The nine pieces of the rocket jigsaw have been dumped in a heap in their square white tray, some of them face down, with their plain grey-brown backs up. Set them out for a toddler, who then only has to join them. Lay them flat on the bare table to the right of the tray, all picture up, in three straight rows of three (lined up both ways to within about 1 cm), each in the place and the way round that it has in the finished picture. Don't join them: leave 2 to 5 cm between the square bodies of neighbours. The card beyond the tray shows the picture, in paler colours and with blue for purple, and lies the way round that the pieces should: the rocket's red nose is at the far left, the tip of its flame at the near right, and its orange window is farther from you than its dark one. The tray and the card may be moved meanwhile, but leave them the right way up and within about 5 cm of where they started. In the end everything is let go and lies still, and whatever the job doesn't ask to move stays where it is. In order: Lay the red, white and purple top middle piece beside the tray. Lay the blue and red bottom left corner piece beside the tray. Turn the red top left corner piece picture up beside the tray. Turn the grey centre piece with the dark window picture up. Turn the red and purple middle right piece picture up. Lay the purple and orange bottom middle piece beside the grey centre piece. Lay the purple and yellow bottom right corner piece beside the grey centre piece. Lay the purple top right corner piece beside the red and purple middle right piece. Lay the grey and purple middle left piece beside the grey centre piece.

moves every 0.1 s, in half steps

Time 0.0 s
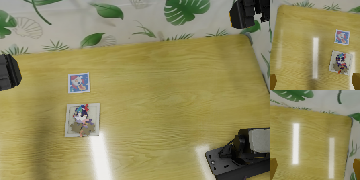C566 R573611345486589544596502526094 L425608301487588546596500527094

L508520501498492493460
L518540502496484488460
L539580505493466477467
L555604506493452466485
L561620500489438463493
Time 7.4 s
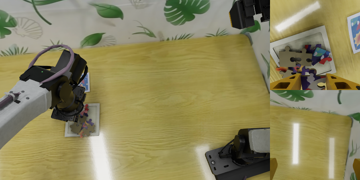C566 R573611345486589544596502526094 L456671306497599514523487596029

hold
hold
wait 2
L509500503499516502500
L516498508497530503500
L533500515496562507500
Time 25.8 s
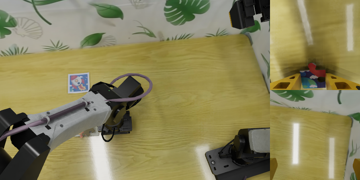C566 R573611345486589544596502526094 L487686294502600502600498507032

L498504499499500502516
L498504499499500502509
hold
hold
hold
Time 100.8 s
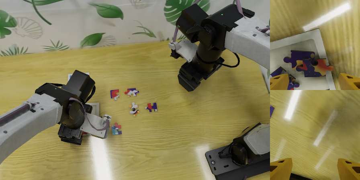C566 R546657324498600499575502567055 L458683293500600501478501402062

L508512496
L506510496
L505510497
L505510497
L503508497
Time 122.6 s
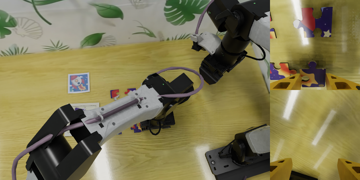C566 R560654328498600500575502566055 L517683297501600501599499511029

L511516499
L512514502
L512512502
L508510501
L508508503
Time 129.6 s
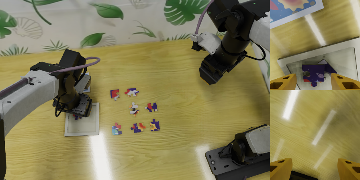C566 R560654328498600500575502566055 L455682308501600503597499477042

L499522491491500501500
L500518494493500502500
L501510496
hold
hold
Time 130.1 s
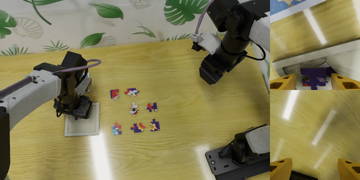C566 R560654328498600500575502566055 L454685307500600499597500477042

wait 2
L502500501500500500491
L502498501500500500491
L502498501500500500488
L502498501500500500492
hold
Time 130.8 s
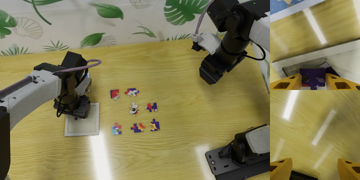C566 R560654328498600500575502566055 L454685307500600499597500477029

hold
L504486512507500498500
L507472523511500498500
L509458530516500495500
L512444540521500494500
L509430530512500496500
L504418518503500499507
L504426514502500501500
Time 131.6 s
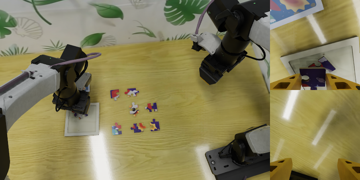C566 R560654328498600500575502566055 L455679309500600497597500477029

L506438515504500499500
L504454514507500498500
L504464514509500499500
L504470514509500497500
L502472511509500497500
L502472511509500497500
L504472512509500497500
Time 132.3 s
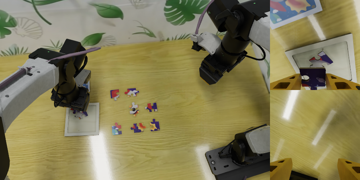C566 R560654328498600500575502566055 L455675309499600496597500477029

L504474512507500498500
L503480509507500498500
L501490504
hold
hold
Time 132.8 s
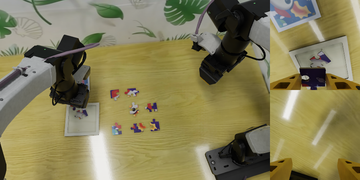C566 R560654328498600500575502566055 L456672311501600500597499477029

L499504497
L499504497
L499504496
L499504496
L499504496
L499504496
L499504496
L497504495
L497504495
L499504496
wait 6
L521498507500496500500
L542496514503494499500
L588494532505486497500
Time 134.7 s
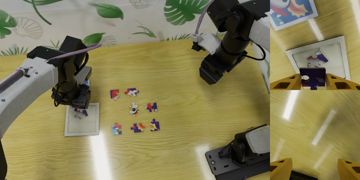C566 R560654328498600500575502566055 L459671311501600500598499479029

L627494549508480496500
L648504554506472496500
L650510550504466495500
L647516552502464494500
L647518554503464492500
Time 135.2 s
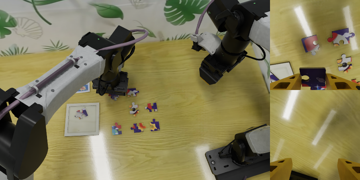C566 R560654328498600500575502566055 L488670321504600505600497491029

L642526550503464492500
L635534545503466492500
L601538532500472494500
L571540522499478496500
L541546510498486499500
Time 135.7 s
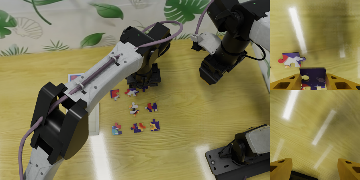C566 R560654328498600500575502566055 L509674328507599508600493507029

L531552508498492499500
L525552502
L527550503
L522538503
L516530501
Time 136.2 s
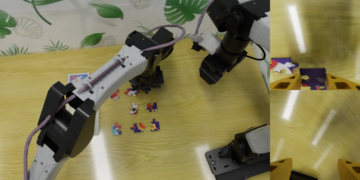C566 R560654328498600500575502566055 L511678328506599508599493510029

L515528501
L513528500
L513528500
L513528500
L511522499
L510510501
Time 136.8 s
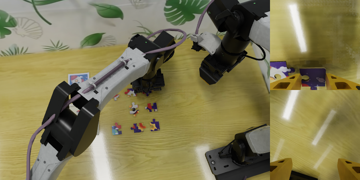C566 R560654328498600500575502566055 L512683328505600506599494509029

L507498504
L504492506
L501496503
L501496503
hold
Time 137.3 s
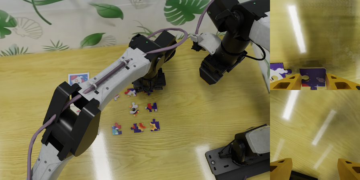C566 R560654328498600500575502566055 L513682328506600508599493509029

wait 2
L496502499
L501508496
L504512495
L506518496498498499500
L508522494
L507528492
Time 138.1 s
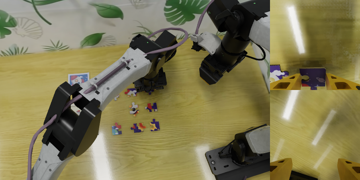C566 R560654328498600500575502566055 L514683329507599509599492510029

L505524491
L501522490
L499522489
L499520491
L497518491
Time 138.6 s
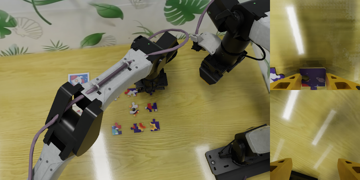C566 R560654328498600500575502566055 L515684329507599509599492510029

L497518491497500501516
L497518491497500501516
L496518488495500503509
L496510488
L499506491
